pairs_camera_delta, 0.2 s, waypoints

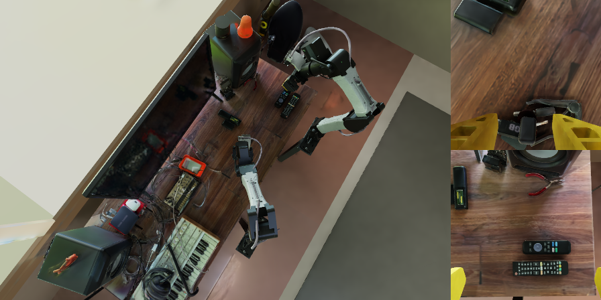R 286 -324 1013, -40 -9 91, 56 -81 17, 94. L 84 -11 1195, 0 -42 91, 100 6 2, 39. Camera 1251, 0 -20 -98

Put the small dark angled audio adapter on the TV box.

R: position x=+0 y=+0 z=+0 | L: position x=-1 y=+13 z=+9 rotation rx=-1.5 ry=+0.6 rz=+1.1 grip=-1
